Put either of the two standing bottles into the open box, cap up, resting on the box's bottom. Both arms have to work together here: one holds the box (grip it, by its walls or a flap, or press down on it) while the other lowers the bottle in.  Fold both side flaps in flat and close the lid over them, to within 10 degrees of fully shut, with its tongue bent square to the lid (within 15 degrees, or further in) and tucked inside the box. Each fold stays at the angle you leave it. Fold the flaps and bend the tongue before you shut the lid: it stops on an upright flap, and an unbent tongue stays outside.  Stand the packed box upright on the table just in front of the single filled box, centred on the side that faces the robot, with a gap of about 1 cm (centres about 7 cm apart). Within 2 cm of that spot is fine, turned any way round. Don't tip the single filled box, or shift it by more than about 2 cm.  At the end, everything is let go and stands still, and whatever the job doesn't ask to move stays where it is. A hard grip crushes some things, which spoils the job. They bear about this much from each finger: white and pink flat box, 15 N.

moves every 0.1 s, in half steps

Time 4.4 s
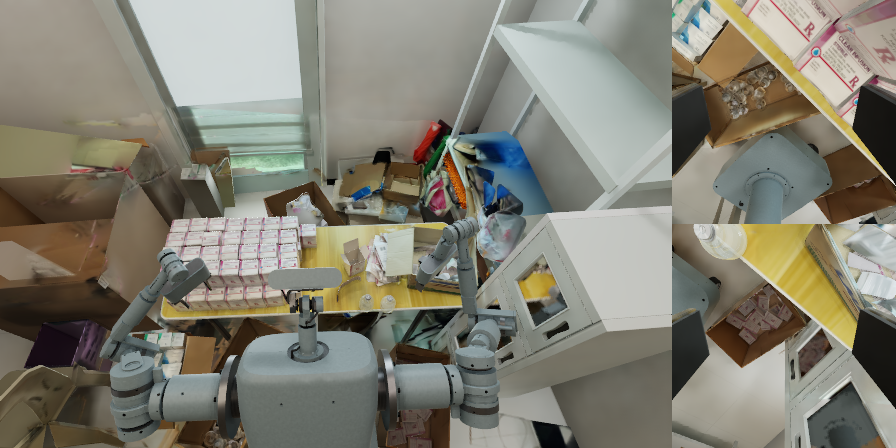C557 R589800378501600497573501568087e623787336 L378809366497600501568502573087e335782313

L514504503e510506504
R498494504 L560514509502502494500e539524516
R498492504 L616522513505504486500e575546525
R500494502 L666524512507506480500e611560531
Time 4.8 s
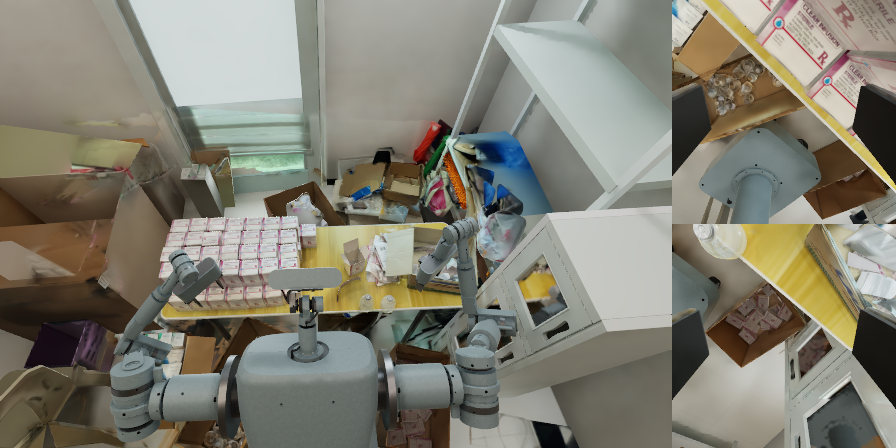C557 R589800378501600497573501568088e623787336 L393811368502600504568495573087e346787316

R498496502 L706516503507504474500e641564530
R498496502 L731502492507504470500e665562524
L741482481507504468500e678552512
L736462469506502466500e680538502
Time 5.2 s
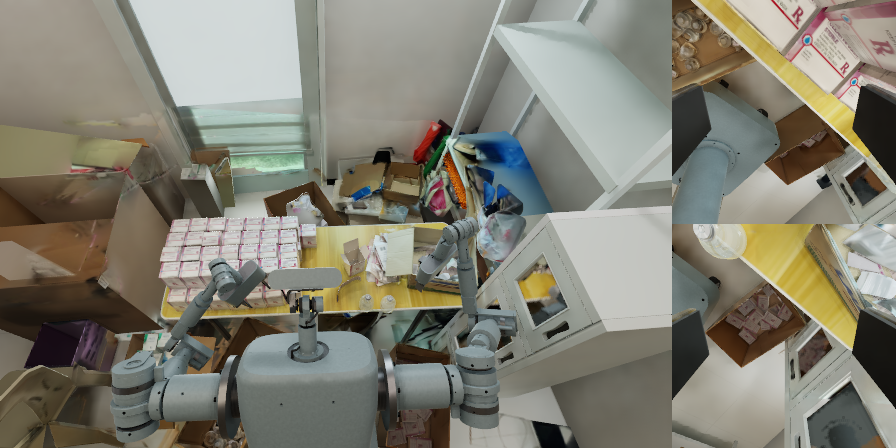C557 R589800378501600497573501568088e623787336 L439810367523597510565477572087e377798320

L716448462504500466500e669524490
L682442460503500470500e645512485
L638446464503500476500e611502483
L583464476501500484500e569500487
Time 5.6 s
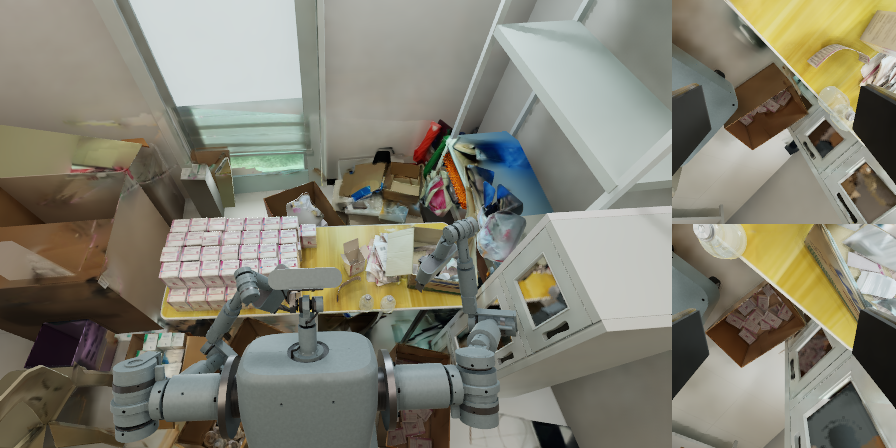C557 R589800378501600497573501568088e623787336 L472800360542590513558463572087e403801318

L535484488500502494500e528500495
L510496496
L504498498
L504498498
L506498496
L506498496
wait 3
L508502506498496498500e500500502
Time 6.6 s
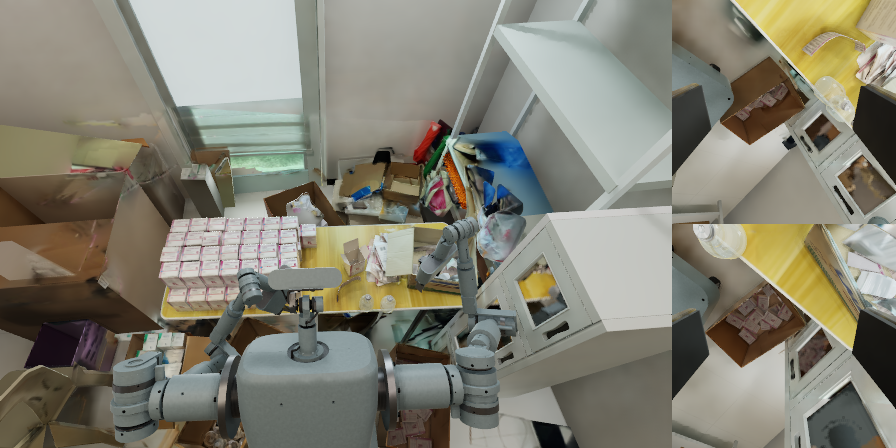C557 R589800378501600497573501568088e623787336 L475799360543589512558462573087e407801317

L527508525492486494500e504496506
L550518550486474491500e507490514
L569526571480462489500e511484523
L580536590475452485500e513482527
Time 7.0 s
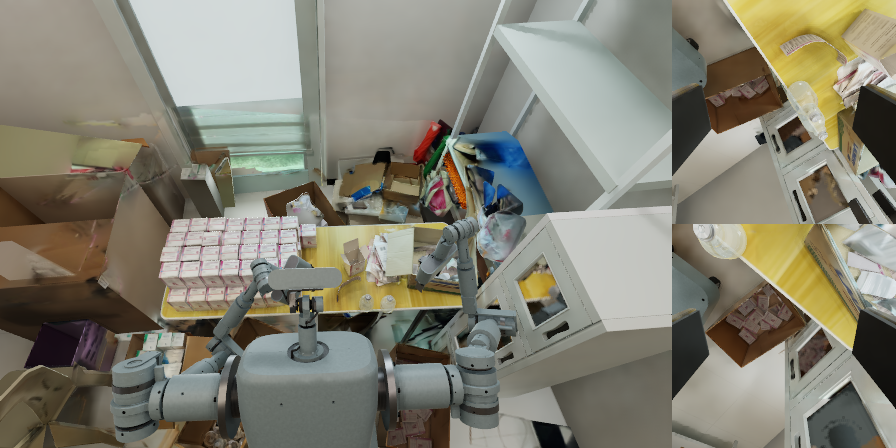C557 R589800378501600497573501568088e623787336 L485802369547588512540467585087e408799320

L581544602473446483500e515480529
L577554610473442485500e517476529
L567560613473442485500e517476529
L553560611475444485500e515476529
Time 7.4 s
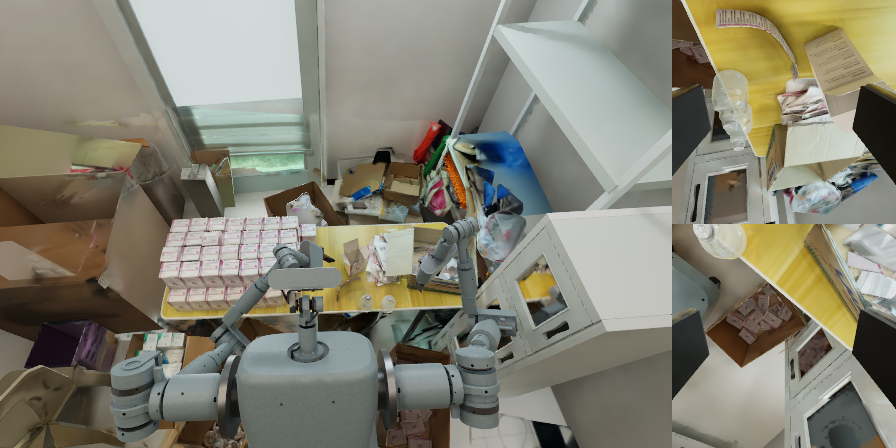C557 R589800378501600497573501568088e623787336 L503815396553583517490486599087e411794326

L539558600479448485500e513478525
L528550585482456489500e511482521
L515540563486468491500e509484516
L508522536494482496500e506492508
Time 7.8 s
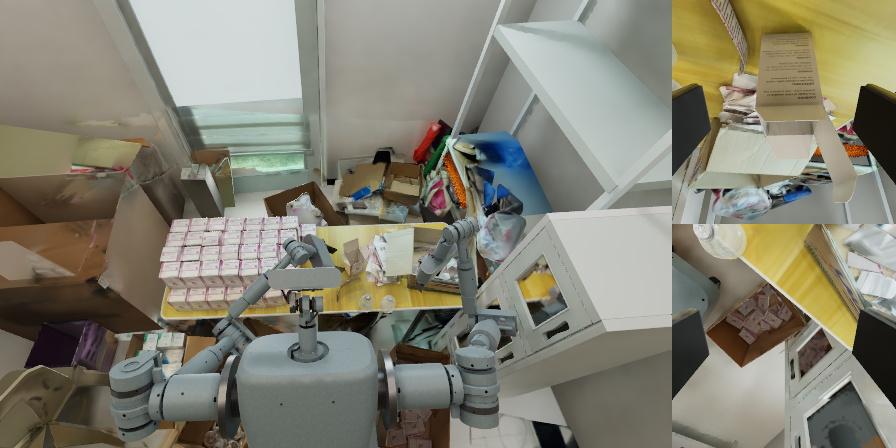C557 R589800378501600497573501568088e623787336 L508825412554581523462499592087e413791330

L501510514498492500500e502498502
hold
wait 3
R496502502e498500500
R486504503500504500500e496500502
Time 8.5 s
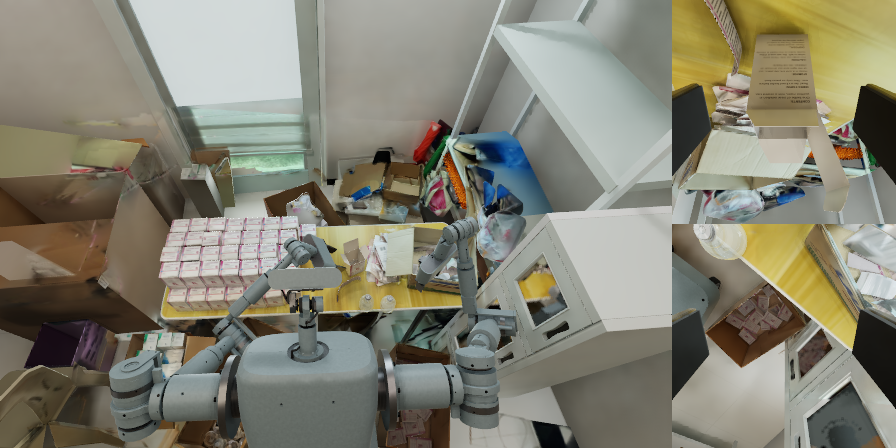C557 R588800378501600497574501568088e622787336 L508825413553581524460500591087e414790331

R472508507500510500500e492500506
R458514508500514500500e486500507
R446518510500516500500e484498509
R434520509500518502500e479498513
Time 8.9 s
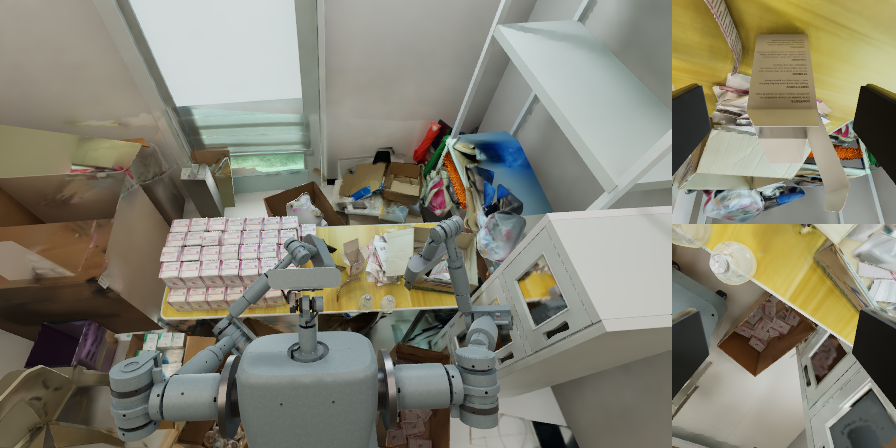C557 R579803380500600498581501558088e619787338 L508825413553581524460500591087e414790331

R428522507500520502500e477496513
R422524502500522500500e477496515
R420524498500524498500e475494517
R420526494500524500500e475494517
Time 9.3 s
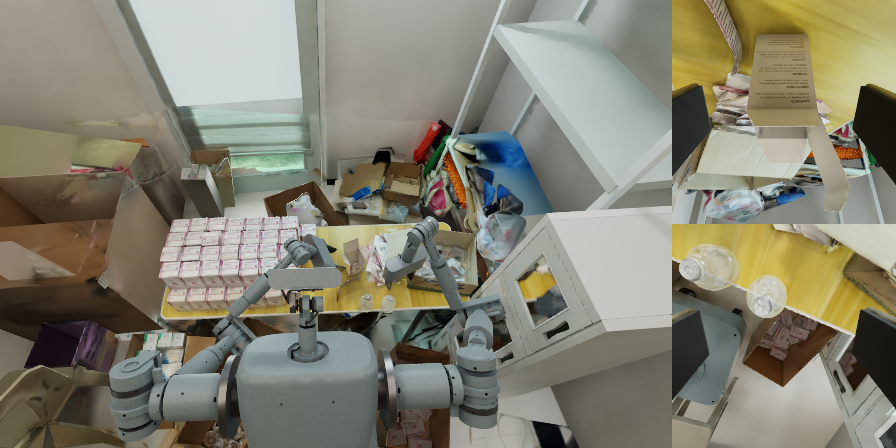C557 R562809381500600498591501542088e615786341 L508825413553581524460500591087e414790331

R422526492502524500500e477494515
R427528487500522498500e477492515
R433526485500520498500e479490517
R441524485500520498500e481492513
